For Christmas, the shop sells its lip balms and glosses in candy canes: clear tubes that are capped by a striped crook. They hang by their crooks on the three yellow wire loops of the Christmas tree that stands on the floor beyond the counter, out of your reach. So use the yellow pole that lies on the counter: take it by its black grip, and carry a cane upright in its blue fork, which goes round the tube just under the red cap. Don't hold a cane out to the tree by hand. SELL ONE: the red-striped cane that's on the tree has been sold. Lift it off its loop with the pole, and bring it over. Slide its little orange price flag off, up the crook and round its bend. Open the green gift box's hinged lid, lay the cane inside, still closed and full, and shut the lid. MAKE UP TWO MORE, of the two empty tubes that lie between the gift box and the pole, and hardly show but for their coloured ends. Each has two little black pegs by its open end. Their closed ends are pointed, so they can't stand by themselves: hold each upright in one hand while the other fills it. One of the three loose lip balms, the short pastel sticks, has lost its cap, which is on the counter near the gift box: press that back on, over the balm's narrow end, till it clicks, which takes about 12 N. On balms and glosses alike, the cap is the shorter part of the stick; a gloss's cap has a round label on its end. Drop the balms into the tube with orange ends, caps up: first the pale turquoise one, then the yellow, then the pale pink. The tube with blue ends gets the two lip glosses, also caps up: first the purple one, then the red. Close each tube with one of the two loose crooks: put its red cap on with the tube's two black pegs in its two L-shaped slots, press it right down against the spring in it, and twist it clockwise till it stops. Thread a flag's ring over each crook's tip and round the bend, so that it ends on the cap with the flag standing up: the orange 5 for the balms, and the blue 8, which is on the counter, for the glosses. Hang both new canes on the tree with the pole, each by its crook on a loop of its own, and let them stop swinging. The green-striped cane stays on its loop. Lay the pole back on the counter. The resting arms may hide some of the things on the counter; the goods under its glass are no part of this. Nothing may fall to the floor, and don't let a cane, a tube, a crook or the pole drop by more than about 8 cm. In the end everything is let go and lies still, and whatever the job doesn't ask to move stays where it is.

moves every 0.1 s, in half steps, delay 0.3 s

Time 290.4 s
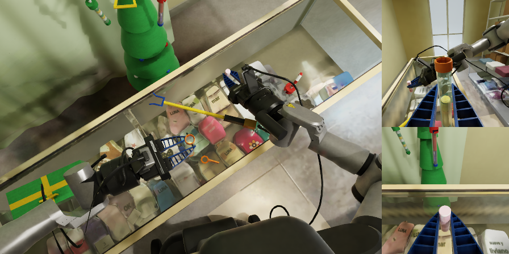C575 R529719353448541575582500557017e614665258 L500674283591500542542500409022e399640210

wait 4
R500452500
R500404500
R499376504
R497380501
R497380501
R497378501
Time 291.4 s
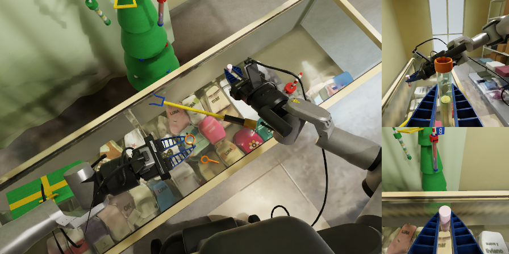C575 R529704353449542575583501556017e617656261 L500674283591500542542500409022e399640210

R499378502
R499378502
R499424504
R499470504
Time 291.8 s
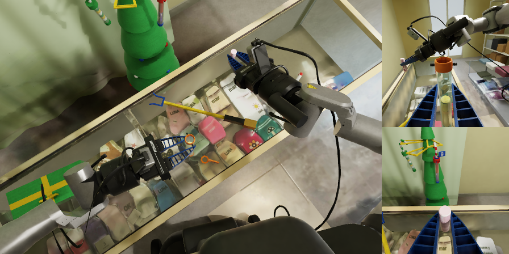C575 R529681353448542575583501556017e621640264 L500674283591500542542500409022e399640210

hold
hold
R497498497e500502500
R478492489499498502490e494512506
